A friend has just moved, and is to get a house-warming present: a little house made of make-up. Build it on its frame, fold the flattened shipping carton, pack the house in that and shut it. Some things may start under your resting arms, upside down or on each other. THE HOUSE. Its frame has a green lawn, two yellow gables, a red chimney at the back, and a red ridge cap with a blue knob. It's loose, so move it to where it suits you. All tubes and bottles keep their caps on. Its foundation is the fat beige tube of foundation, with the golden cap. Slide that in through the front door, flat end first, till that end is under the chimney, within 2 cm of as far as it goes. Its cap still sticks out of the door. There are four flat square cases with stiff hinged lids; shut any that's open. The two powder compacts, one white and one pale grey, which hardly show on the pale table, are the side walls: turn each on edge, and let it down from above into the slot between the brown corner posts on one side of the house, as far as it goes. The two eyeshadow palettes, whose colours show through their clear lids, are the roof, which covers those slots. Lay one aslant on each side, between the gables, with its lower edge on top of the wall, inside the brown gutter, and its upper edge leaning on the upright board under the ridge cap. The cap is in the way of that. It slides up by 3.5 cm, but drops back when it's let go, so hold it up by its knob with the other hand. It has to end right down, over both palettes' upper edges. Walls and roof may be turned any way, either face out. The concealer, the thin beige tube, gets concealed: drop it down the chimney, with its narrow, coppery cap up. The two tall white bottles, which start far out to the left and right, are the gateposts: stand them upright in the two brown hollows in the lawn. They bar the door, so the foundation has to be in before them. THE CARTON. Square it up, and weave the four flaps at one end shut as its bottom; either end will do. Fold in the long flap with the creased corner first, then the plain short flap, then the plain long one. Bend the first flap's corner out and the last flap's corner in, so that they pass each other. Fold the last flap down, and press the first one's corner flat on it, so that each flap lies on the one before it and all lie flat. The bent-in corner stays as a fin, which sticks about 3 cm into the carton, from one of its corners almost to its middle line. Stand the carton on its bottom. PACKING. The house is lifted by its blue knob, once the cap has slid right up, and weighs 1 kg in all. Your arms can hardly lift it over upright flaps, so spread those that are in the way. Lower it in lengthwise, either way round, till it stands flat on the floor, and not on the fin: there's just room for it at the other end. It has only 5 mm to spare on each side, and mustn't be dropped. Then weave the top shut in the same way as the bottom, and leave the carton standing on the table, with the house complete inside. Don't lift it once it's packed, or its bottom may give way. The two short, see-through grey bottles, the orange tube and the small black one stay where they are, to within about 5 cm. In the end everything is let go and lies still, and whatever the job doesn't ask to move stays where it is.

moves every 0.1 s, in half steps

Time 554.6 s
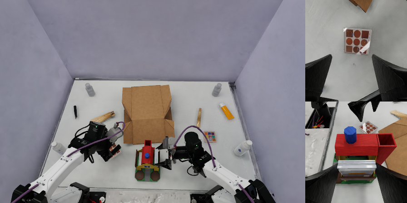C556 R492711316403523503503500600072 L433726333531587539564512424086

R497518504
R497518504
R499518503
R499518503
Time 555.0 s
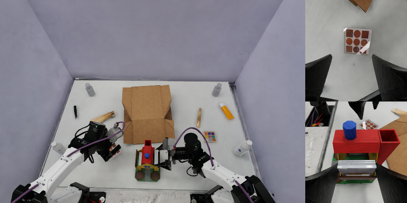C556 R492714316403523503503500600072 L433726333531587539564512424086

R499512503
R497506504
R497502504
R497500504
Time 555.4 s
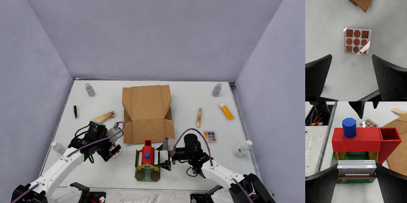C556 R492715316403523503503500600072 L433726333531587539564512424086

R499502503
hold
hold
hold
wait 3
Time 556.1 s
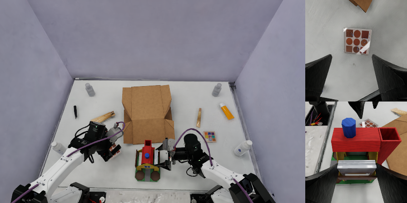C556 R492715317403523504504500600072 L433726333531587539564512424086

R499502503500500500516
R501500502500500500516
R500500500500500500515
hold
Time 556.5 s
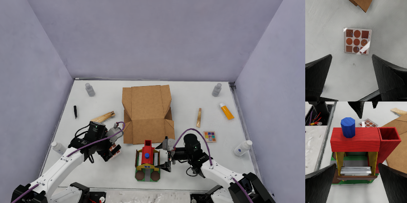C556 R492715317403523504504499600086 L433726333531587539564512424086

hold
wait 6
R521478501 L506518504491502504500
R541456502 L514536506481502507500
R538456501 L512534507483502506500
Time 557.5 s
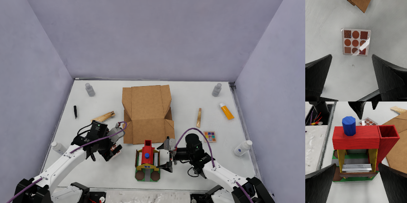C556 R495713317403524506506500600086 L434729333529590533562508422086

R524438499501498493483 L513536509481502507500
R505432491496494484483 L514532511483502506500
R489432487494494474473 L516530514485502505500
R482438487496496469485 L513530509486502507500
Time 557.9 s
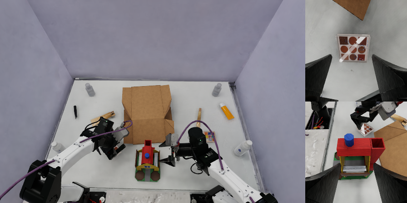C556 R495701317404528505504498600061 L436735334525594523560503420086

R483464484492498466489 L507520505491500504500
R495490489490502471500 L506508508
R500498496493504472495 L504506507498498501500
R501498497495504476495 L503508505496498502500
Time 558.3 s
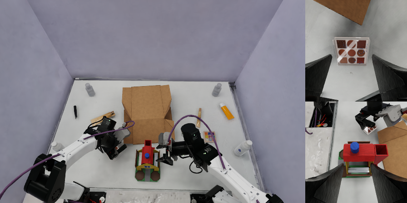C556 R493698315408540503503501600053 L437738335524595519560501420086

R495486498498502479500 L503508505
R494478501503500483500 L505508506496498502500
R495478503504500485500 L504508504
R495480503504500485500 L505506506496498502500
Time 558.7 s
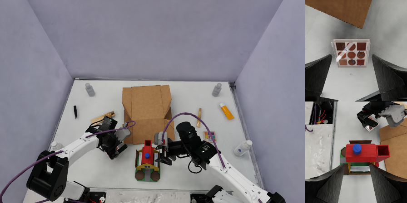C556 R492696314411546502504502600051 L437739335523596517560500420086

R494480501502500486500 L503508505
R495482503504500489500 L503504505
R498486505503500492500 L502502504
R501488506
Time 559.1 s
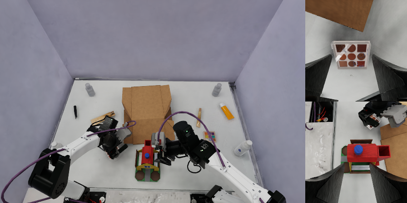C556 R491695313414552502504502600051 L437740335523596516559499420086

R499488507
R497486508
R497484508505498502500
R495484509505498502500
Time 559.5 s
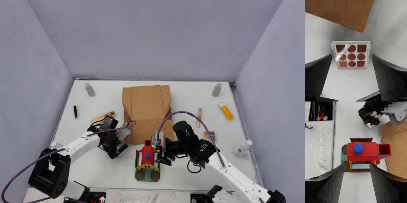C556 R491696313415553502504503600051 L437740335523596516560499420086

R495482507505498502500
R495482507505498502500
R495482509505498502500
R495482509505498502500
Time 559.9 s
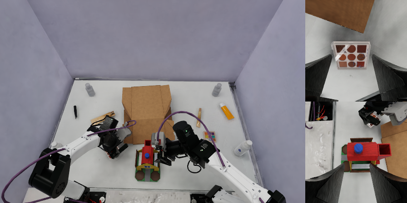C556 R491696313415553502504503600051 L438740336523596516561499420086

R495482507505498502500
R495482507505498502500
R495482509505498502500
R495484509505498502500
R495482507505498502500
R495482507505498502500
R495484509505498502500
R495482509505498502500
R495484507505498502500
R495482507505498502500
R495482509505498502500
R495482509505498502500
R495482509505498502500
R495482507505498502500
R495482507505498502500
R496484506505498502500
R496490506
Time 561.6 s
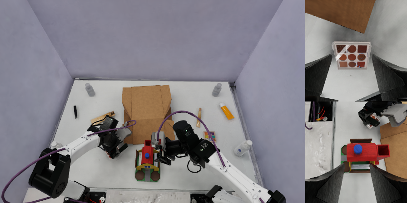C556 R491695313415552503504502600051 L437740336523596516561499420086

R498490505
R498490505
R498490505 L499500498500502500460
R498490505 L500500500500502500460
R498490505 L500500500500502500460
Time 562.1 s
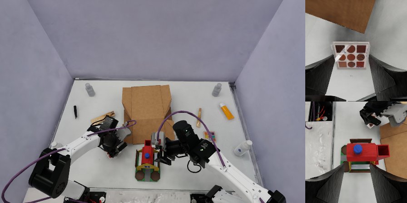C556 R491695313415552503504501600051 L438740336523596516561499420072

R497490504 L499502498500500500460
R497490504 L499502498500500500460
R497494504 L499500498500500500460
R499496503
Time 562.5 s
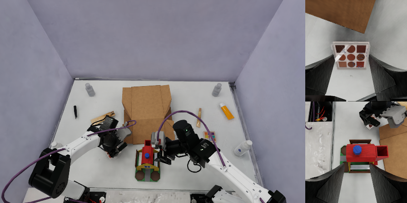C556 R491694314415552503504500600051 L438740336523596516561499420072

R499496503
R499496503
R499496503
R499496503
R499496503
R499496503
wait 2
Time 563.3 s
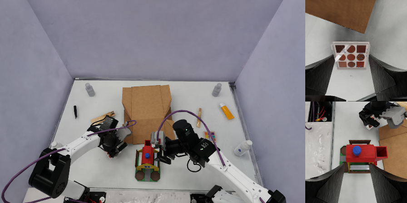C556 R491694314415552503503500600051 L437740336523596516561499420072

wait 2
L492468493499500498490
L485436487
L496418479501510484490
L514408475503518470490
L529422468500526460490
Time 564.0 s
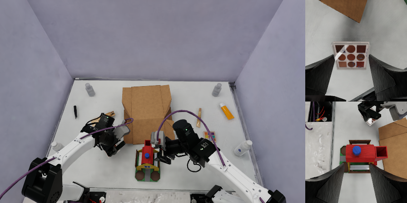C556 R491694314415552503503500600051 L437731335527594519558499419072

L539440461496532455490
L545448460497534453490
L548446463499536449490
L551440463506536448490
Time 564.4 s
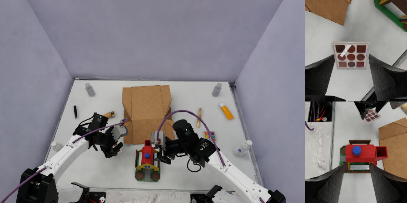C556 R491694314415552503503500600051 L442723331549586515545490411072

L552440461507536447490
L550440457507536447490
L548444454506536445490
L545448451507536447490
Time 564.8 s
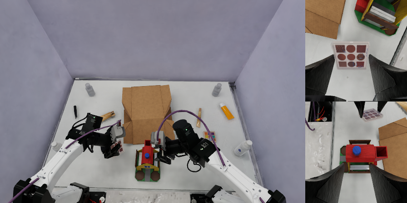C556 R491694314415552503503500600051 L448715329566574513530489405072

L545448446507536447490
L543444447511536445490
L542440450513536445490
L543440452514536444490
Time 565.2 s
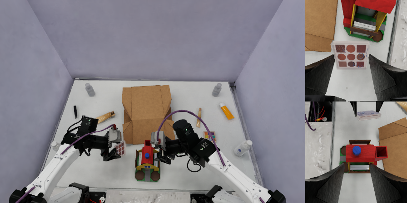C556 R491694314415552503503500600051 L453707324583556506512492401072

L544440454517534445490
L544460463513528454490
L539476472509520464490
L537490480505516475490
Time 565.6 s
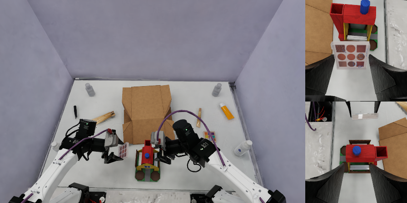C556 R491694314415552503503500600051 L457703320591542501502498400072

L532496484500512482490
L530496485498510483490
L527496487497508486490
L523500484497506486490
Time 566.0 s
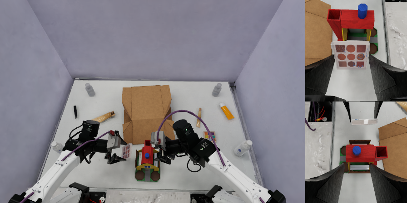C556 R491694314415552503503500600051 L461705320592538498498500400072

L522500485497506486490
L515498486496506488490
L511494490497506490490
L508492489496506491490
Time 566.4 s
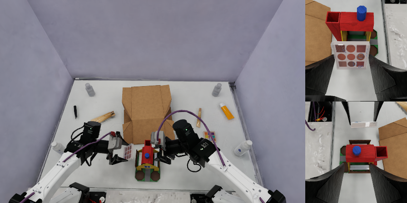C556 R491694314415552503503500600051 L463705319593537499498501400072

L507494488496506491490
L506494486494506492490
L506494486494506492490
L506496486494506492490
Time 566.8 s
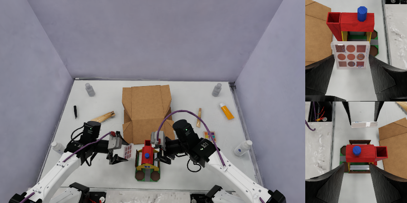C556 R491694314415552503503500600051 L463705320593536499498502400072

L506496486494506492490
L506496486494506492490
L505496484494506492490
L505496484494506492490
L505496484494506492490
L505496484495506494490
L505496484495506494490
L505498484495506494490
L504498485495506494490
L504496485495506494490
L504498485495506494490
L504498485495506494490
L504496485495506494490
L504498485495506494490
L504496485495506494490
L504496485495506494490
L504496485495506494490
L504498485495506494490
R482512500 L504498485495506494490
R469524500 L504498485495506494490
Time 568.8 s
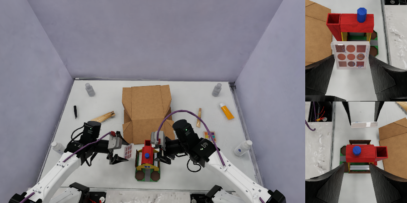C556 R490694314415552502503500600051 L463705319593536498498502400072

R463528503 L503498487495504494490
R465532506 L503498487495504494490
R473534509501506497500 L503498487495504494490
R478534511501508497500 L503500487495504494490
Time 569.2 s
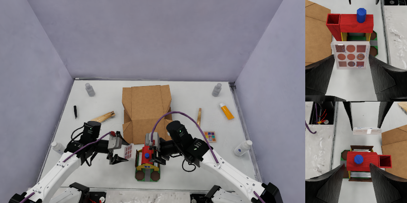C556 R484696313414551500500500600051 L463704319593535498497501400072

R482532509501508497500 L503498487496504496490
R487530509501508497500 L503500487496504496490
R487530509501508497500 L503498487496504496490
R486530507501508497500 L503498487496504496490
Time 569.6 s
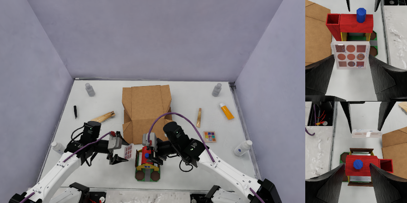C556 R482697313414551500500500600051 L463705319594535498497501400072

R487532506500508496500 L503498487496504496490
R490530507500508496500 L503498487496504496490
R495526507501508497500 L503498487496504496490
R499522507501506497500 L502498490496504496490
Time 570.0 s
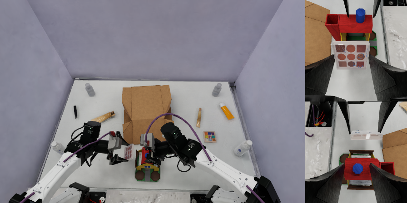C556 R480699314414551500501501600051 L463704319594535497497501400072

R503520505503506496500 L502500490496504496490
R502520504502506495500 L502500495
R502520504500506496500
R502520504500506496500
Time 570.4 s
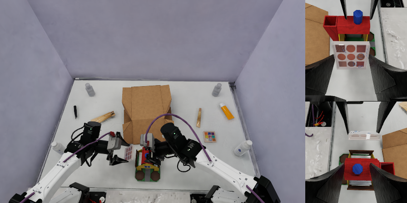C556 R480699314414551500501500600051 L464704318594533496495500400072

R504520503500506496500
R504518503501506497500
R504518503501506497500
R504518503501506497500
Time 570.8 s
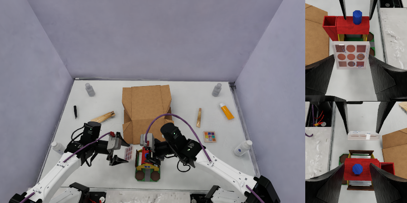C556 R480699314414551500501500600051 L464704318594533495495499400072

R504518503500506496500
R504518503500506496500
R504516503500506496500
R504514503
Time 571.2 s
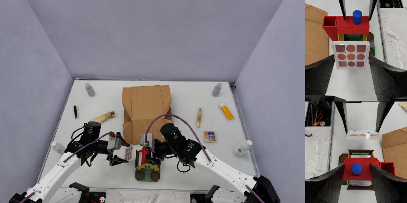C556 R480700314414551501502500600051 L464704318594533495495499400072

R504514503
R503514501
R503514501
R503512501
R503512501
R503512501
R503512501
R503512501
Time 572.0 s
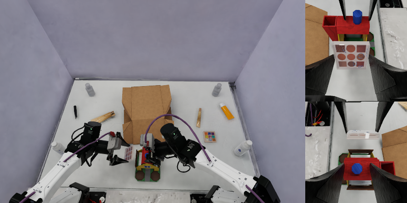C556 R480701314414552502502500600051 L464704318594533495495499400072

R503510501
R501506502
hold
hold
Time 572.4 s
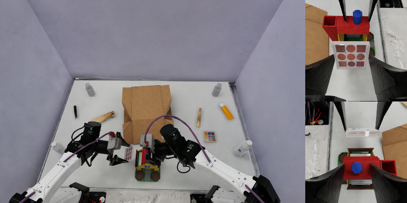C556 R480702314415553503504500600051 L464704318594533495495499400072

hold
hold
R500500500501498502460
R500500500501498502460
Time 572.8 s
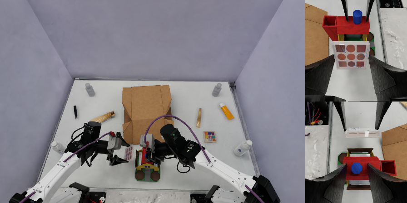C556 R480702314415552503504500600030 L464704318594533495495499400072

R500500500500498500461
R500498500500498500482
R500498500500498500482
R500498500500498500482
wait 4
R500478500 L502502499501500502490
R500460500 L504502500
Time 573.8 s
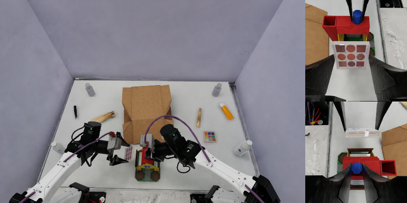C556 R480701314415553503504500600020 L464704318594533495495499400072

R499446498 L504504500500500504490
R501444497 L505504502
R501454497 L505504502
R501468497 L506506504502498508490
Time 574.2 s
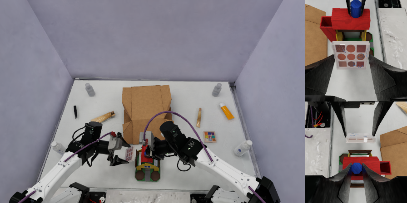C556 R480696315415553503504500600020 L464705317594533493494498400072

R503476496 L510506506503498510490
R503482496 L512508507504498512490
R502482499 L512506512504496513490
R502482499 L514502515506496513490
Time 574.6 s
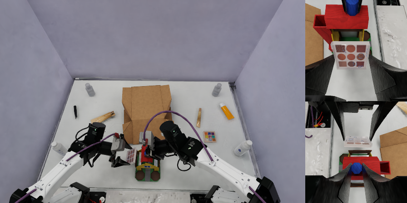C556 R480695314415553503503500600020 L466707315593536491492495400072

R502482499 L513498518508496512490
R501484497 L515496522510496511490
R501484497 L516492523512496510490
R501486497 L514486524512496507490
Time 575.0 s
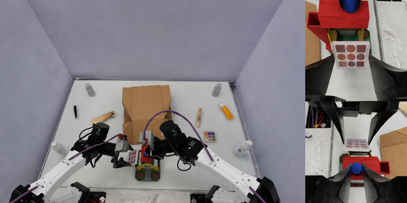C556 R480695314415553503503500600020 L468709315591541489491494401072

R501486497 L510484524512494505490
R501488497 L506480526513494503490
R501488497 L505480524512494501490
R501490497 L504480522512496501490
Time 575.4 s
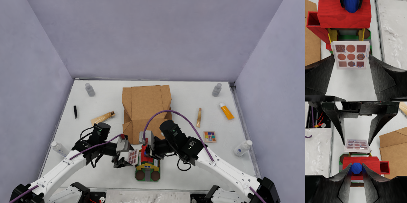C556 R480694314415553503503500600020 L468710315590542490492494401072

R501490497 L506480521512496501490
R501490497 L506480521512496501490
R502490499 L506480521512496501490
R501492497 L506478521512496501490
R501492497 L505480520512496501490
R500494496 L505478520512496501490
R501494497 L505478520512498501490
R501494497 L505478520512498501490
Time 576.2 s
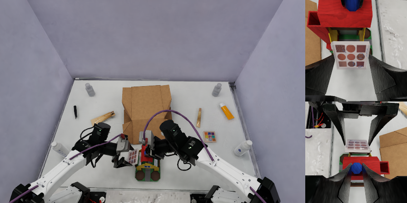C556 R480694314415553503503500600020 L468710315590543491493494400072

R501494497 L505478520512498501490
R501494497 L505480520512498501490
R501494497 L504482518510498502490
R501494497 L504482518510498502490
R500494496 L504482518510498502490
R500494496 L504482518510498502490
R501494497 L504482516510498502490
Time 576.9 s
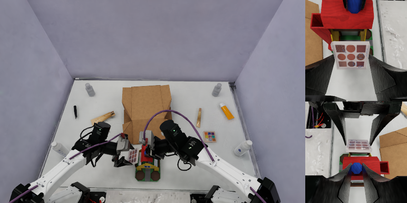C556 R480694314415553503503500600020 L469708316590542491493495400072

R501496497 L503486514509498500490
R501496497 L502492508507498501490
R500496496 L502494508505498502490
R501496497 L500494509505498502490
R501496497 L500494509507498501490
L506494508507498501490
R499496498 L513496509505498502490
R499496498 L516496510505498502490
